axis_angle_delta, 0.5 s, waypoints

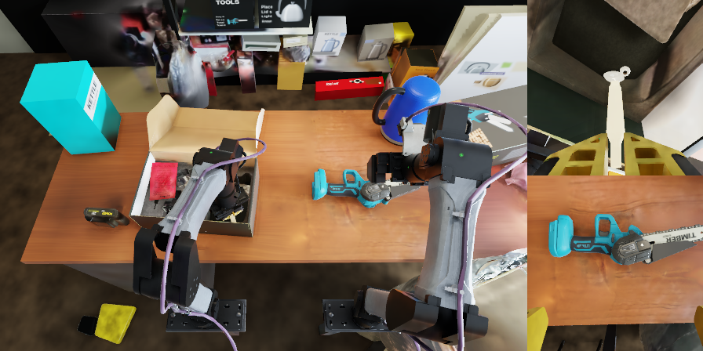R 276 -256 304, 45 1 -89, -2 -100 -2, 93. L 249 145 128, -6 -3 -100, 49 -87 0, 6. Camera -83 35 923, 49 2 -87, 0 -100 -2

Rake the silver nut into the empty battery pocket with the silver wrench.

right position: 0.0 0.0 0.0; rotation: 0.45 -0.46 -0.77 0.1
left position: 0.0 -0.2 0.0; rotation: 0.03 0.20 0.98 6.1; gripper: 0.0
